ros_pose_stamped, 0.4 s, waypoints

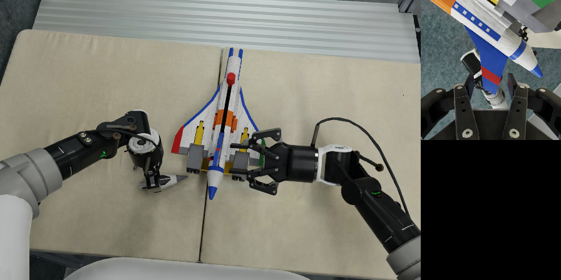R 396 -55 180, 6 99 -14, -82 -3 -58, 51. L 378 130 19, -26 -8 -96, 92 28 -27, 36. Camera 98 -28 962, 39 3 -92, 8 -100 0
right_pose: {position: {x: 0.3958, y: -0.0546, z: 0.1803}, orientation: {x: -0.661, y: 0.364, z: 0.283, w: 0.593}}
right_gripper: {position: 0.0515}
left_pose: {position: {x: 0.3778, y: 0.1298, z: 0.0187}, orientation: {x: -0.590, y: -0.796, z: 0.109, w: 0.080}}
left_gripper: {position: 0.0359}

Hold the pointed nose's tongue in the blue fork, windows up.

right_pose: {position: {x: 0.4046, y: -0.0520, z: 0.1817}, orientation: {x: -0.723, y: 0.336, z: 0.235, w: 0.556}}
right_gripper: {position: 0.0523}
left_pose: {position: {x: 0.3777, y: 0.1315, z: 0.0248}, orientation: {x: -0.585, y: -0.800, z: 0.107, w: 0.078}}
left_gripper: {position: 0.0000}
